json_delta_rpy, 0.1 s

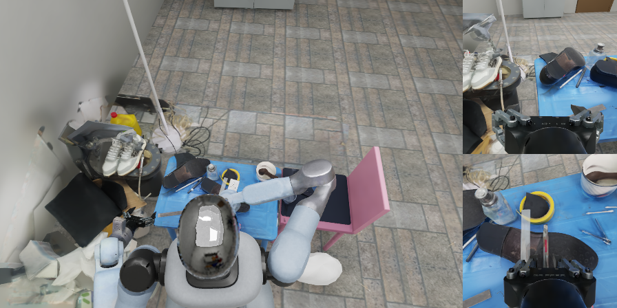R 384 -48 79, 41 0 -91, -28 -95 -13, 30. L 309 334 137, 76 -18 -63, -23 -97 0, 99. Camera -138 -39 1348, 52 -2 -85, -2 -100 1

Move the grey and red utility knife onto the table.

{"right": {"position": {"x": 0.5, "y": -0.3, "z": -2.6}, "grip": 0.26}, "left": {"position": {"x": 12.4, "y": -5.4, "z": 2.4}, "rotation": {"roll": 0.0, "pitch": 0.5, "yaw": 0.6}, "grip": 0.88}}
